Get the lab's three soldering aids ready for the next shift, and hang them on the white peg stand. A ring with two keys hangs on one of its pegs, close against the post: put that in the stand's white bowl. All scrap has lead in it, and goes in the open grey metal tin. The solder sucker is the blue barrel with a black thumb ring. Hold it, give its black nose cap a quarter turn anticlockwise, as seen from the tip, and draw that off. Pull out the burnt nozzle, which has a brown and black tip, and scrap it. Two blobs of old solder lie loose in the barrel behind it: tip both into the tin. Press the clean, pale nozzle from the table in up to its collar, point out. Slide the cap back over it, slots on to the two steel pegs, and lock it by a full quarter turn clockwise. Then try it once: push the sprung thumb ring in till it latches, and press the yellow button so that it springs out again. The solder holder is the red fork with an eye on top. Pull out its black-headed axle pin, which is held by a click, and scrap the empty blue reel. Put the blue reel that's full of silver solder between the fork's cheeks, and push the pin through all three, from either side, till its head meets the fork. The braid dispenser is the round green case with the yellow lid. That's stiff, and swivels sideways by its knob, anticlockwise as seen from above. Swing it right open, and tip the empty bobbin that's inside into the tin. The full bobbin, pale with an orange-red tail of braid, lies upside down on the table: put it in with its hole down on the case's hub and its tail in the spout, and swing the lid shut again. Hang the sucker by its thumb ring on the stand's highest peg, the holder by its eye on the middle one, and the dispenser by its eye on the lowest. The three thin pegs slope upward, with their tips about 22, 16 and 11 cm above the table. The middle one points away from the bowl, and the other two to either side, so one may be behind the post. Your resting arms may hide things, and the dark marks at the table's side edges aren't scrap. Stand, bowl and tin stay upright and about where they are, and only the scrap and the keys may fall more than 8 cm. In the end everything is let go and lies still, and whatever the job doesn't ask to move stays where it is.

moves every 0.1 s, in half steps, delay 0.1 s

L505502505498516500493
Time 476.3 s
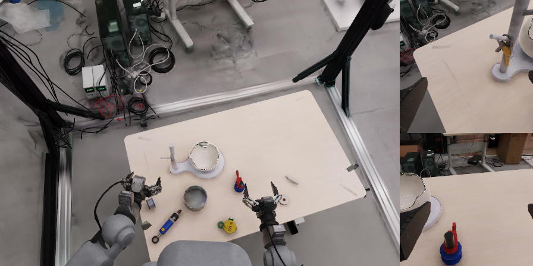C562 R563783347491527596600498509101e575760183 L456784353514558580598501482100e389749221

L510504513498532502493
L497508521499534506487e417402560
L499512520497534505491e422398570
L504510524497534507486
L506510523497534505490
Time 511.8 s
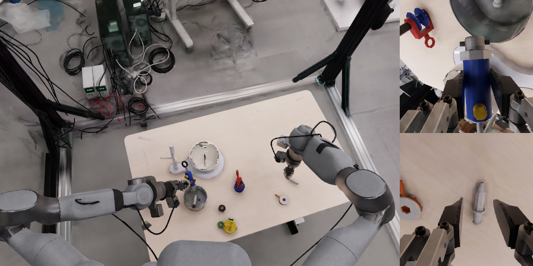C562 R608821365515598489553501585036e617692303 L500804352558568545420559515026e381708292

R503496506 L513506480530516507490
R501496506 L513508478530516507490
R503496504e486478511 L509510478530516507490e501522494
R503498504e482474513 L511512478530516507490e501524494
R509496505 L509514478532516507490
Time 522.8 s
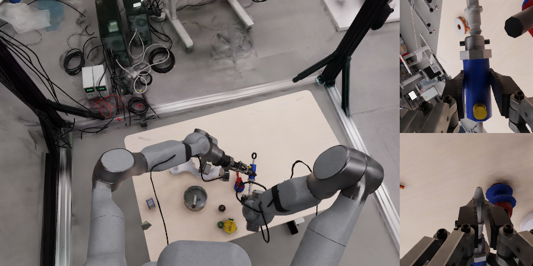C562 R560812340506589545401501512011e593662312 L565804359582555484454579540026e439716328

R499498506
hold
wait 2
R501498506
R500496510504500501490
R501494516
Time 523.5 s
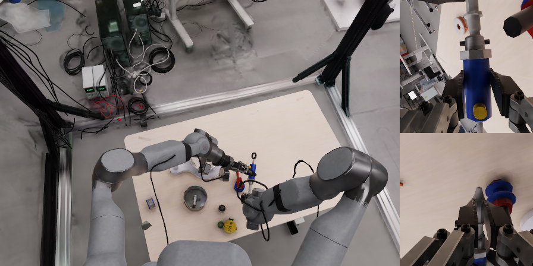C562 R559812342506589546401500512011e596663310 L565804359582555485454579540026e439716328

R503492516
R503492518e520502489
R504488524e522502488
R502490522
R504490524
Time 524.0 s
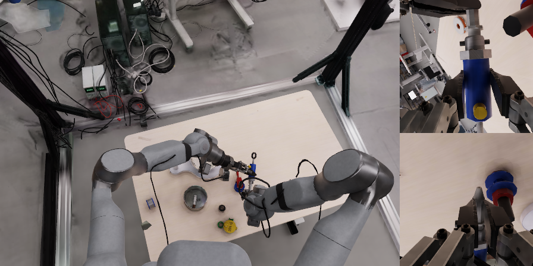C562 R560811344505589546401500512011e598663309 L565804359582555485454579540026e439716328

R504490522
R503490520
R503492518 L501500496
R502494512 L501500496
R501496506 L501500496
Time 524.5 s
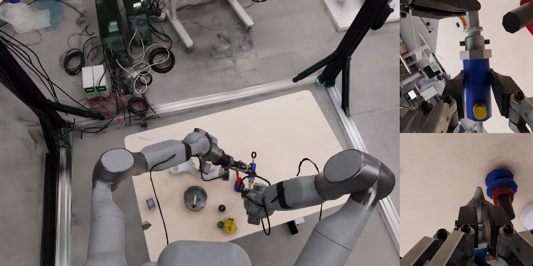C562 R560810345505589545401500512011e599663309 L565803360582555485454579540026e439716328

R500500500e514512498 L501500496
R501502494e516514497
R499502496
hold
hold
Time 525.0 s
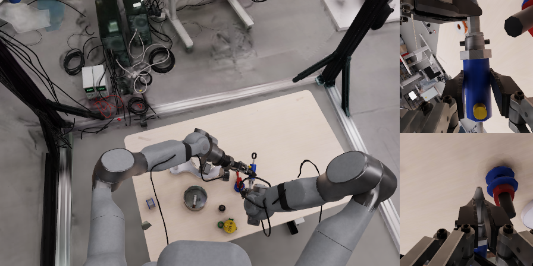C562 R560810346505588547401500512012e600664308 L565804359582555484454579540026e439716328

hold
R500502498500500500525
R500500498500500500525
R500500500500500500520
R500500500500500500506 L496500503
L496500503
L498502502
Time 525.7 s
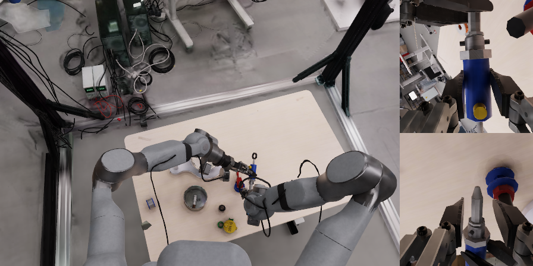C562 R560810345505588547401500512034e600664308 L565803358582555484454579540026e439716328

L499502504
R498476488 L499500504
R496452476
R480460467492500501500
R467482463484500503500e508486487
R452506469478500504511e497510507
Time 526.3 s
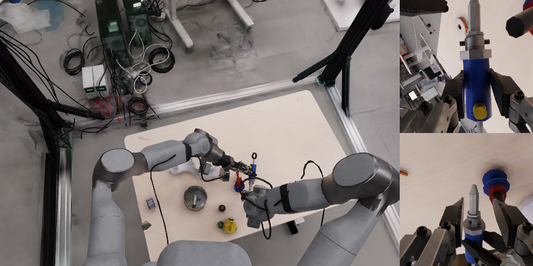C562 R558804340506590543401500513034e601660306 L565803359582555484454579540026e439716328

R443524473474500504511
R444530479476500504507
R444534479476502504508
R448534480478502504507
R455530487480500503505
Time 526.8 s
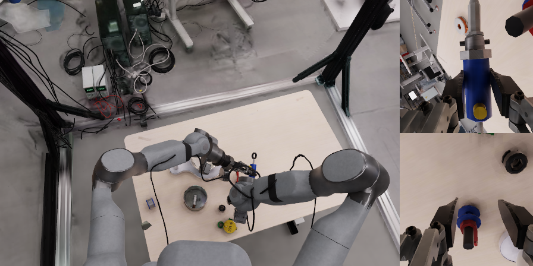C562 R544810332503598522401500513048e597664311 L565803359582555484454579540026e439716328

R470520493486500502500
R474516500490500502500
R475516496488500502500
R477514498488500502500
R484512501490502502500
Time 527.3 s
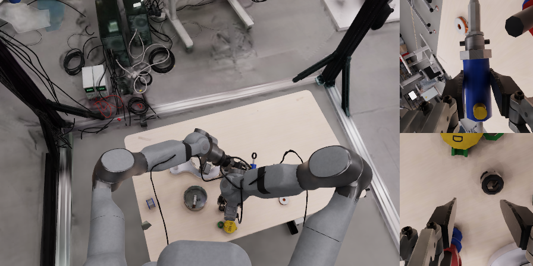C562 R536816329500600508401499513050e592670315 L565803359582555484454579540026e439716328

R484510503492502501500e497522507
R486508500494500501500
R486508498494500501500
R488508498492500501500
R488508498494500501500
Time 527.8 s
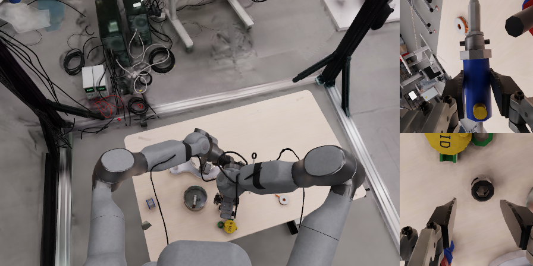C562 R533818329500600502401499513050e590673317 L565803359582555484454579540026e439716328

R494504501
hold
hold
hold
R496522499
R493544497
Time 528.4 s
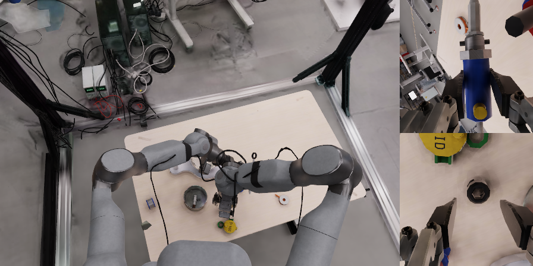C562 R532819329499600500401499513050e589675318 L565803359582555484454579540026e439716328

R497546496
R502536498
R502518502500498498460e507526503 Le509488505
R502506502500498498460e510518498 Le509488505
R496500503500500502460
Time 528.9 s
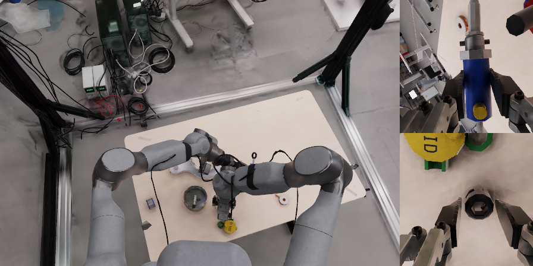C562 R531827328500600500401500512034e587682320 L565803359582555485454580540026e439715328

R498500502500500502472
R500502500500500500472
R500502500500500500472
R500486500
R500470500
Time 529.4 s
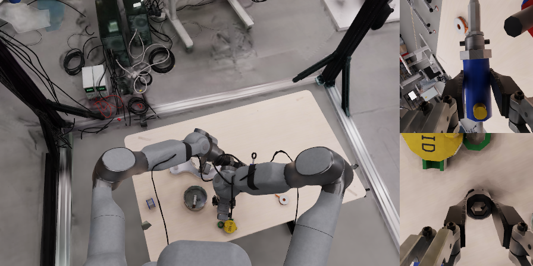C562 R531826329500600500401500512029e589682319 L565804359582555484454579540026e437713328

R498464500 L475486508503492506490
R498470500 L448474517508484511490
R500474500 L436464519510482513490
R500484500 L468474501505490507490e463458498
R498488502507502507490e532500487 L466478493503490506490e464462494
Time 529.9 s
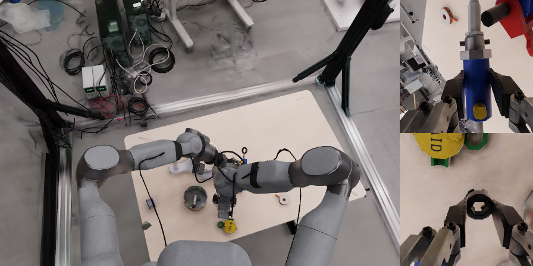C562 R531820329500600500401500512029e592678317 L555799364579562497444573538026e427706326

R498490500514502514490e553502475 L443484497504484510490
R497490494515502518490 L427480502506480511490
R498494488508502511490 L457484495503490508490
R503492493510502511490 L459488484501490504490
R498490500515500516490 L440492490499482504490
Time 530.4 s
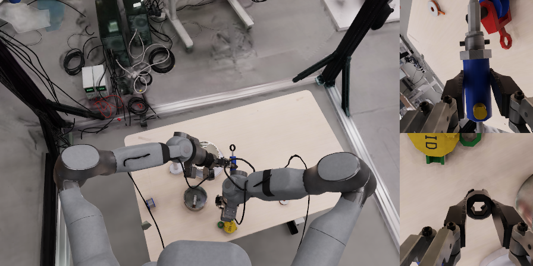C562 R530818330489599511402488514029e600678313 L543795365574567509434568532026e417699323

R503490493515502516490 L425492486499480506490
R501494494510502511490 L453492485499488504490
R499494492510502511490 L456496479496488501490
R498490498515502516490 L442500479494482499490
R501490492515502516490 L427506474490478500490
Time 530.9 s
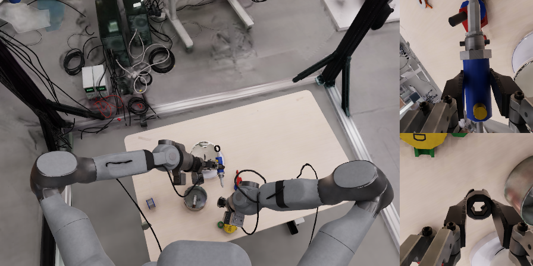C562 R530816331477594524404473512029e609679307 L528794363569569520428567520026e404696316

R503494491508502509490 L456502479494486499490e456510467
R498494488510502513490 L459506474489488496490e458514464
R497488494519502519490 L448510468483482493490
R501494484513502516490 L447514472483482495490
R499490484515504520490e545530456 L456518467478484491490
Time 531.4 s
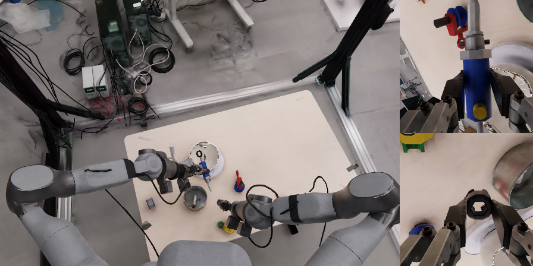C562 R529813331465586537409459509029e619682299 L514795358568569524428570501026e391698306

R496482488522504525490e556542444 L458520464472482488490
R498484474522506525490 L458526466467480487490
R494478475523506527490 L471524470467482487490
R485466472522504525490e544550436 L478524477465486487490
R480454477526504522490e542554432 L485522480465488487490
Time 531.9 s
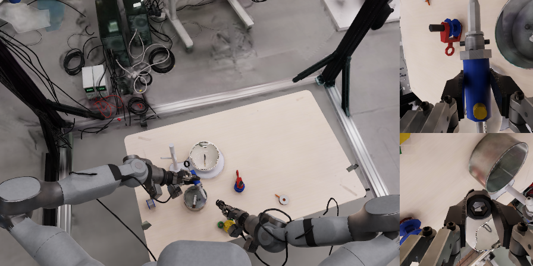C562 R528805328448563558422437498029e630692286 L505800349573566515440573468026e385701299

R470448489521504519490 L490520491472490490490e499522494
R471458499514502514490 L495516493479494495490e502520498
R473462507514500510490e512526476 L499510496485494494490
R478472504509500507490e515530467 L502506498489496496490
R484478503507500507490 L499508494489498498490
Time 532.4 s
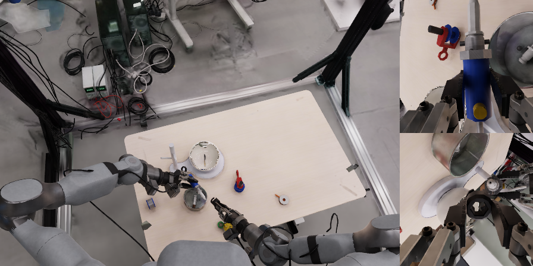C562 R521795328443547568430430489029e635701277 L504803348577564508448569450026e385704298

R486480502507500505490 L499506496491500497490
R494492501 L505508495483496495490
R496496499e513520465 L509512494474494492490
Re517524455 L507512495479496493490
L504514499479496495490
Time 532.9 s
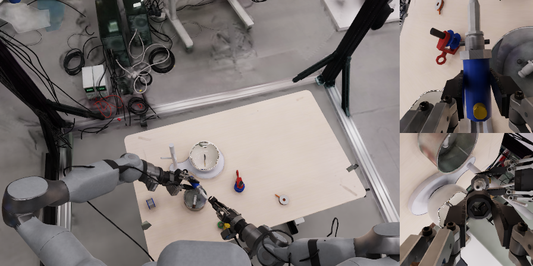C562 R520792329442544569431429487029e637704274 L506804347580560502453564440026e387706301

L508512497475496494490
L510514496477496494490
Re508512474 L504512497487498496490
Re508512474 L497508496e499514496
L497504496e497510492
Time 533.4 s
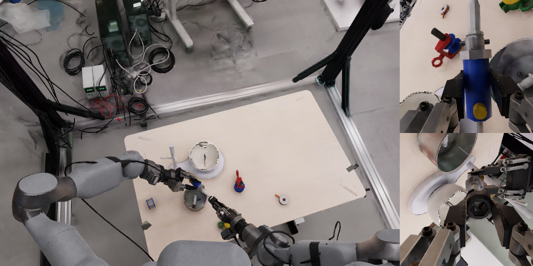C562 R519792329442543569431429487029e638706270 L508805347583556495458556428026e391709304

hold
hold
hold
hold
hold
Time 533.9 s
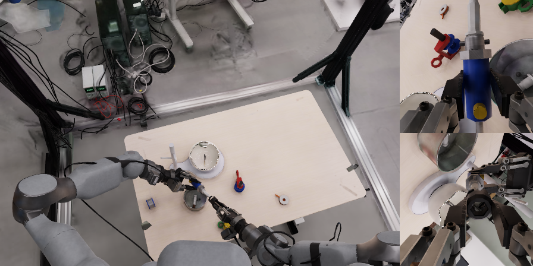C562 R520792329442543569431429487029e638707269 L508806347583556494458555428026e391710303

hold
hold
hold
R491506510
R483514519
R488512516
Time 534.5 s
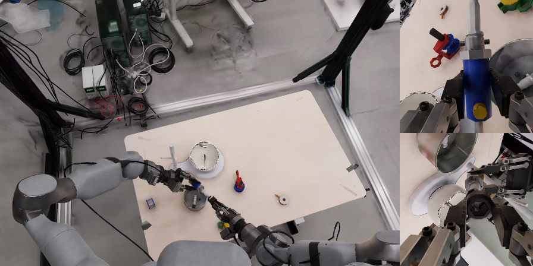C562 R517793330442543569431428487029e638709270 L507806346583556494458555428026e391710303

R492512515e497530492
R491512518502502500490e496536490
R491510520
R494508511
R496506511
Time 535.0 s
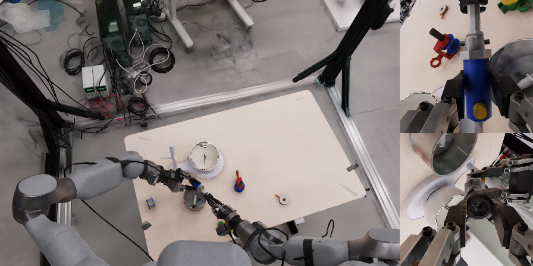C562 R515795333442543569431429486029e636714271 L507806346583556494458555428026e391710303

R494508511e498526488
R492508511e497530484
R496508511
R494508513
R495506509
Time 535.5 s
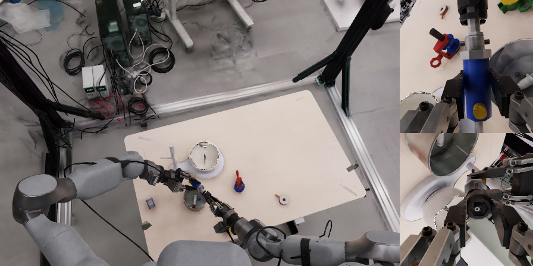C562 R513796335442543570431429487029e635718270 L507806346583556494458555428026e391710303

R499504504e500516490
Re502514488
R502502502
hold
hold
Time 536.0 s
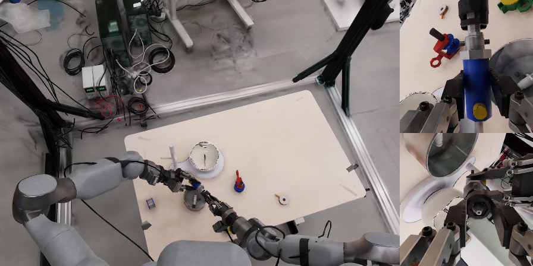C562 R513797336442543569431429487029e635720270 L507806346583556494458555428026e391710303

hold
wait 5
R498504502
R495506505
R493506507
R493506507500500498490e497518492
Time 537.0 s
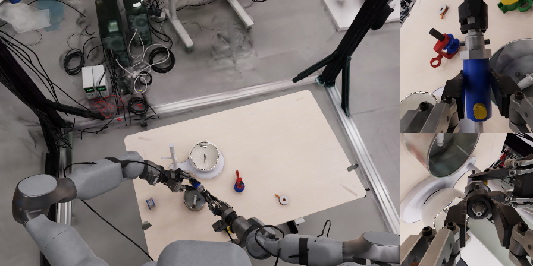C562 R512798337442543570431429486029e635721270 L507806346583556494458555428026e391710303

R493508507e496522490
R489508508
R493506505
R495506505
R493506507
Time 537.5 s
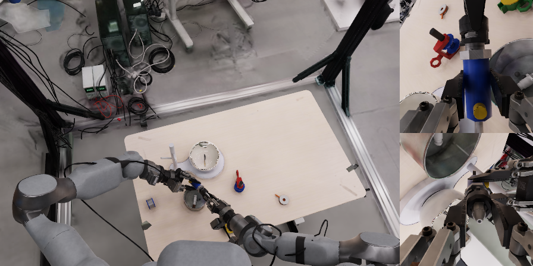C562 R511799339443543570430430486029e633724270 L507806346583556494458555428026e391710303

R493506505e498516488
R496504503e502514486
hold
hold
hold
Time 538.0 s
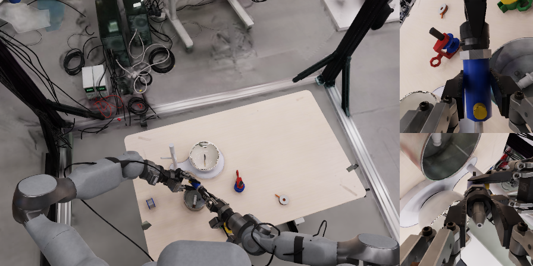C562 R509800340443543570431429487029e633727268 L507806347583556494458555428026e391710303

R502500500478516526490
R502500500456532552490
R502500500451536559490
R500500500451538561490e502532451
R502500500451538559490e499536447
R502502500451538559490
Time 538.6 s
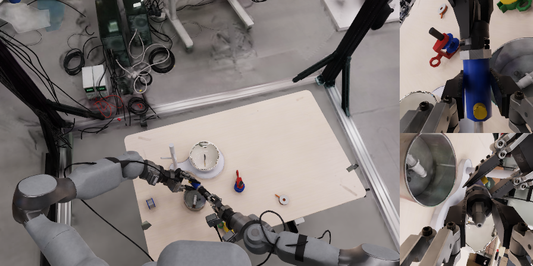C562 R509800340442543569474410535029e634731261 L507806346583556494457555428026e391710303

R502502500451538559490
R502502500451538559490
R502502500451538559490
R500502500451538559490
R500502500473522533490
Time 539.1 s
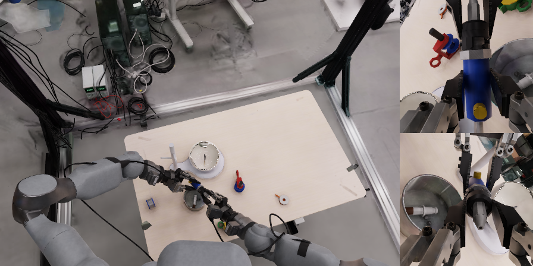C562 R510799340442543569545446571029e633737252 L507806346583556494457555428026e391710303

R500502500495504507490e495510485
Re498506490
hold
R500502500498500500522
R500502500498500500522
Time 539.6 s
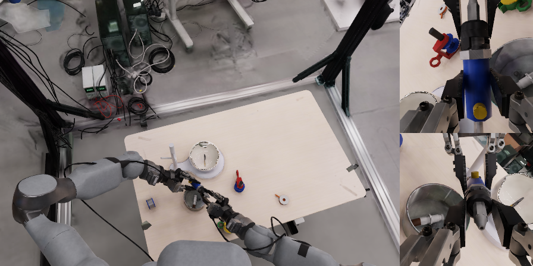C562 R510800340442543569547449571029e632739249 L507806346583556494457555428026e391710303

R500500500500500500519
R500498500500500500506
hold
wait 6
R515488481
R532476462
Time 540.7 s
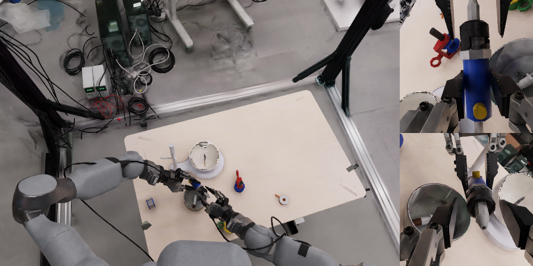C562 R510799339442543569547449572049e633738249 L507806347583556494458555428026e391710303

R537472451
R534472450
R517484469 L498500502512502510490
R502496488 L497498505524502520490
R497498496 L503486504528504522490
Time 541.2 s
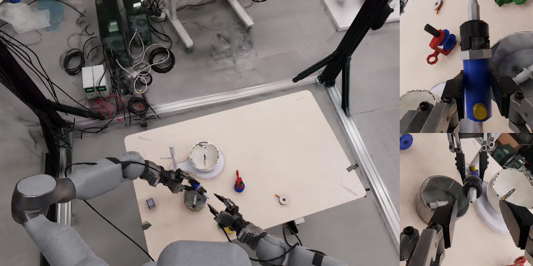C562 R518794331443544569547449572049e639726243 L506807347579561497454557432026e390709303

L504488499528504522490e486484488
L504490499528504522490e488488490
L504488497528504520490
R506494513486496498500 L504488497528506522490
R512486526469490497500 L502490498528506524490
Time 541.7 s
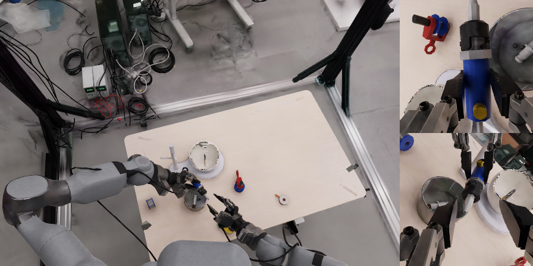C562 R517795330442546567547452574049e639726244 L506806349564576514439561449026e388704302

R518462550471488495495 L504488497526506522490
R517460554471488495495 L505488495526506522490
R517460554471488495493 L504488497528504522490
R515460554471490495500 L507488493528506522490
R509460555470490493494 L507486493526506524490
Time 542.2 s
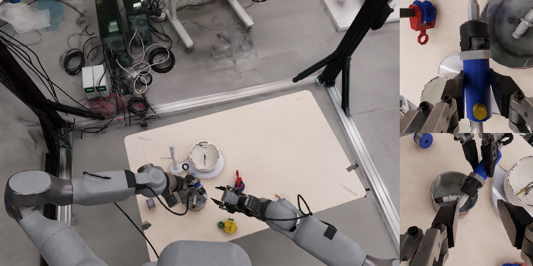C562 R520789337437568537534481592042e638722255 L505804350546582534423556469026e392700306

R503460554470490493500 L507486493526506524490
R495460556470492493494 L507484495528506522490e535498531
R488464553468492493500 L505484493526506522490e540502532
R478470552466492493495 L507486493526506522490
R485478555467490487500 L507484495526508522490
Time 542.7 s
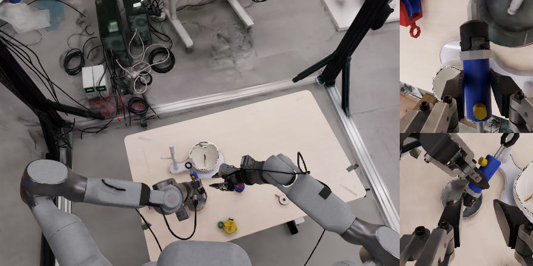C562 R516781345438578509524508597036e631720277 L505800350531580552412545484026e400699313

R483482556469490487500 L504488499526508522490
R477482557468492489500 L499490506528508522490e547516527
R476486553470494489500 L498498502516506514490e511536504
R478490548474496490500e410440580 L501508492
R484494541480498491500
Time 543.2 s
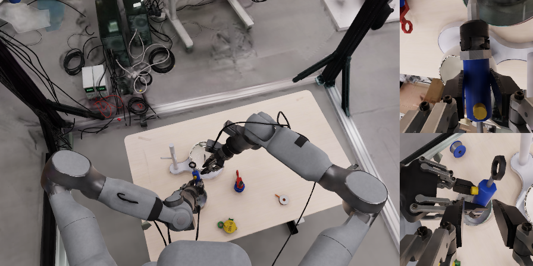C562 R508776354445580478516536592034e613697306 L506797351522572566405531497026e411700320

R497498531491500495500 Le479532485
R496498523493500497500 Le474544480
R491496518489498496500e446462529 L497502496
R485494519491498495500e440456530
R498498523495498495500 L498498502e478540479
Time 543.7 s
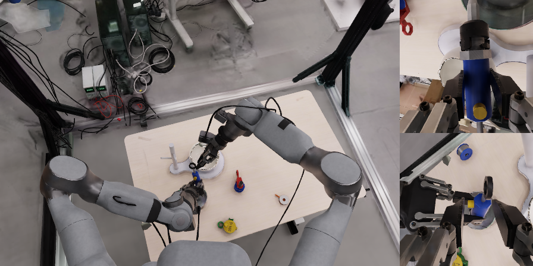C562 R503775358448578467515547587034e598691316 L506798351522572565405532497026e408705318

R497498519493498497500 L498498502e475552474
R493498517491500497500e450478518 L498504498
R492500515491500497500e446474519
R503500516497498494500 L496498503e485536480
R502498514 L496500503e485536480
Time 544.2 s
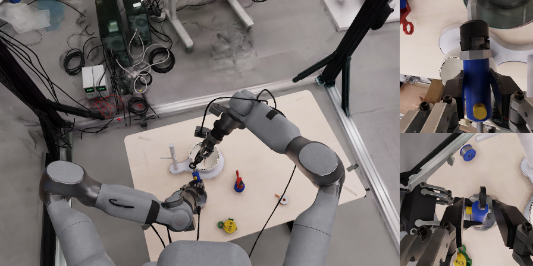C562 R501775361450577460514553583034e587686321 L506797351522572566405532497026e405710316

R501498508 L498504498
R503498504
hold
hold
hold
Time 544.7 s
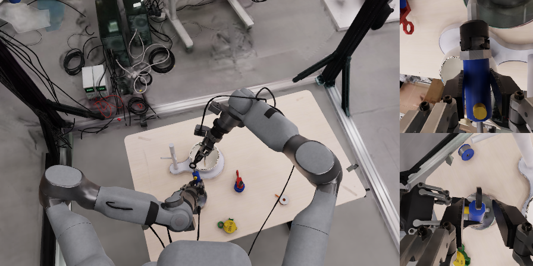C562 R501775362451577460514553584034e585685321 L506797351522572566405532497026e404714314

hold
hold
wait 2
R493518493
R486538486500502500500
R480540477
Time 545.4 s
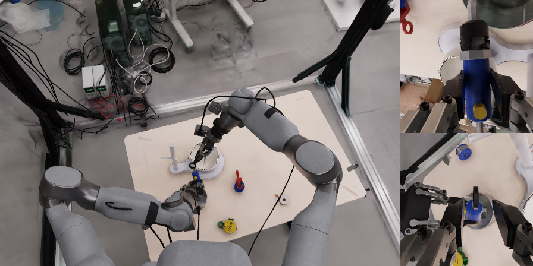C562 R501778362451578461515551584034e585686321 L506797351522572566405532497026e404714314

R480530477e488498504
R488514488498500502466e488490502
R499508494500500498466
R500500500500502500478
R500498500500500500495
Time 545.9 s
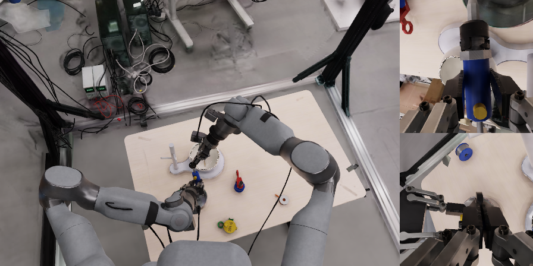C562 R498782359450577460515553584006e584687322 L506797351522572566405532497026e404714314

R500500500500500500495
R500500500500500500495
R503508493
R504516489
R504514489
R506516489
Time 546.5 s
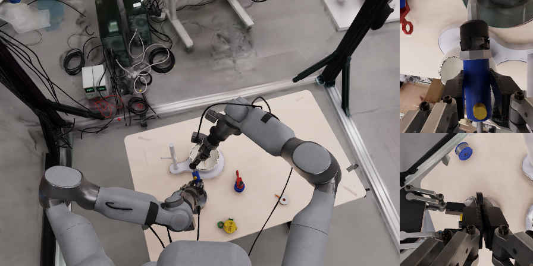C562 R498783358450577461515552584006e584686321 L506797351522572566405532497026e404714314

R506518487e494486501
R506520487e490484502
R509516490 L500496502
R507514491 L500496502
R508518489 L501496504
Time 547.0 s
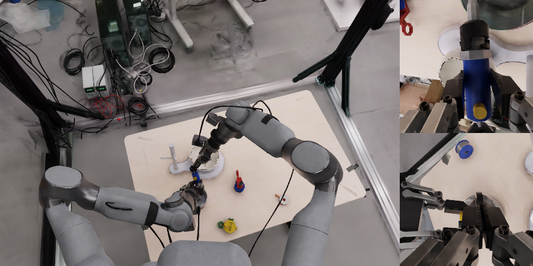C562 R499785356449577461515552584006e584685321 L506798350522573565405531497026e404714314

R508520489 L501496504
R508520489e494492501 L501498504
R507516491e492492501
R507512495
R505510495
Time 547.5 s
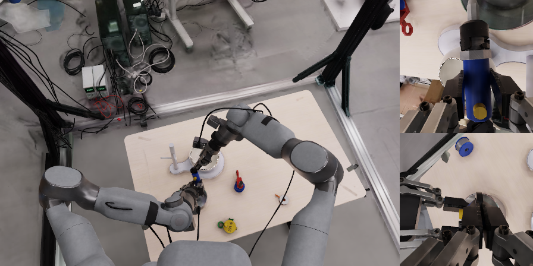C562 R499787355449577461515553584006e584684321 L506798350522573565405531497026e404714314

R505510495
R505510495500500498540
R505510495500500498540
R503506495498500498538
R501502492498498500519
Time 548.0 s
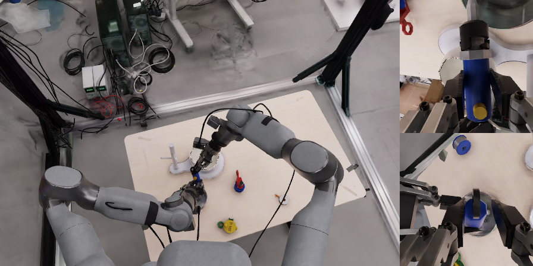C562 R500788355450577461516552584038e584684321 L506797351522572566405532497026e404714314

R496498501500500502507 L499506494
R496496503 L499504494
R498496502 L499504494
L499504494
L499502496
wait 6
R505510491
R511520480502500498500
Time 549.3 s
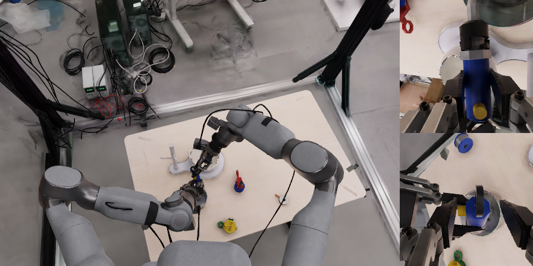C562 R501789354450577461515552584050e584684321 L506797351522572566405532497026e404714313

R507516481502500498460
R502506488500498500460 Le495514493
R500500498500498500461 Le495514493
R502500502500500500469
R500500502500500500469
